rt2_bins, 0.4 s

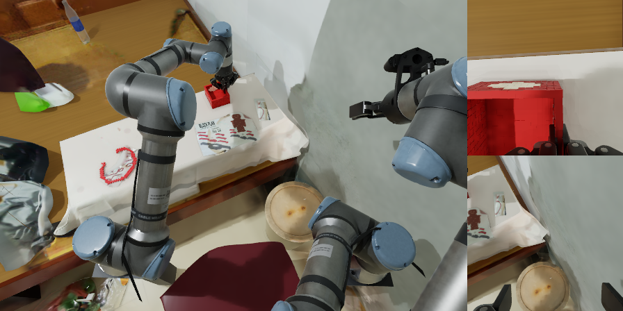R 265 -317 428, 48 3 -87, 1 -100 -3, 87. L 720 85 39, 0 0 -100, 41 -91 0, 7. Camera -169 0 963, 51 3 -86, 3 -100 -2

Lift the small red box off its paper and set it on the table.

0 128 128 128 128 128 128 1 128 127 134 128 128 128 156
